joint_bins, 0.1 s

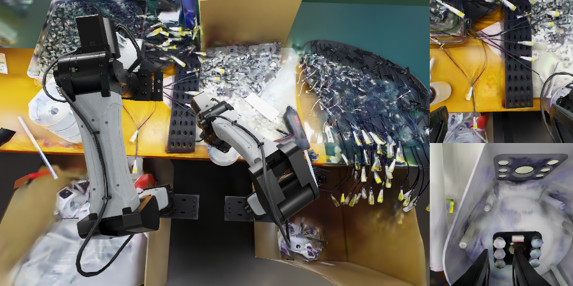R joints 35 88 53 -54 4 63, 214 -17 56, 7 -5 -100, -47 -88 1, 23. L joints 12 76 97 -84 6 10, 271 189 305, 45 -1 -89, 0 -100 1, 98. Camera -39 -12 829, 31 1 -95, 4 -100 0

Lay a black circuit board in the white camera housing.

128 128 128 128 128 128 65 128 128 128 128 128 128 255
